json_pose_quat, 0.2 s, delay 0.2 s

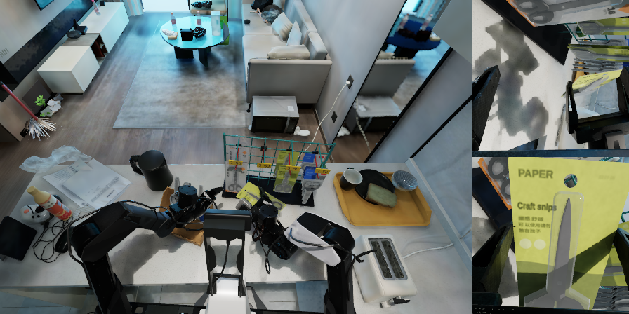R 394 -76 246, 92 23 -32, 40 -55 73, 82. L 377 74 257, 70 -49 -52, 26 -50 82, 100. Camera -43 -19 1051, 62 2 -79, 6 -100 1
{"right": {"position": [0.394, -0.076, 0.246], "rotation": [0.182, 0.686, 0.436, 0.553], "gripper": 0.082}, "left": {"position": [0.377, 0.074, 0.257], "rotation": [0.401, 0.821, 0.296, 0.279], "gripper": 0.100}}

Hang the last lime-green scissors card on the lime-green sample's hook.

{"right": {"position": [0.395, -0.107, 0.259], "rotation": [0.137, 0.736, 0.303, 0.589], "gripper": 0.041}, "left": {"position": [0.378, 0.091, 0.250], "rotation": [0.322, 0.859, 0.190, 0.350], "gripper": 0.101}}
